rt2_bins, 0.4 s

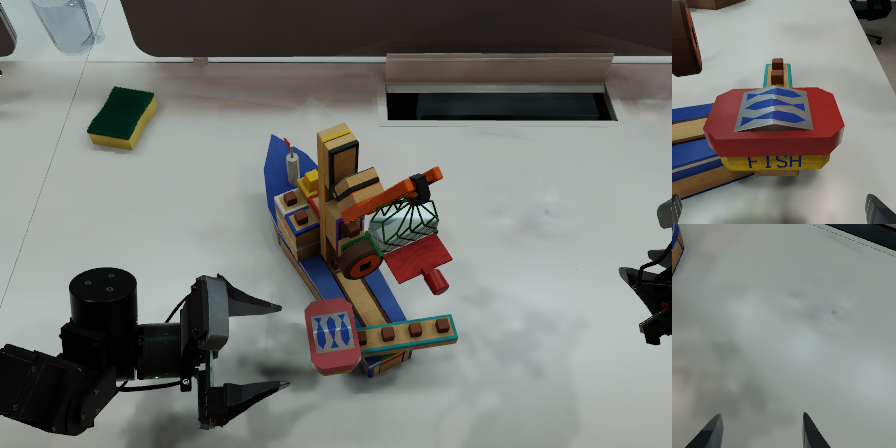R 323 -308 188, 65 39 -65, 52 -85 2, 39. L 275 67 82, 17 -96 -22, -98 -18 -1, 88. Camera -3 -8 719, 57 2 -82, 3 -100 0

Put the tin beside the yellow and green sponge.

0 128 127 127 127 128 126 140 127 128 127 127 128 127 0
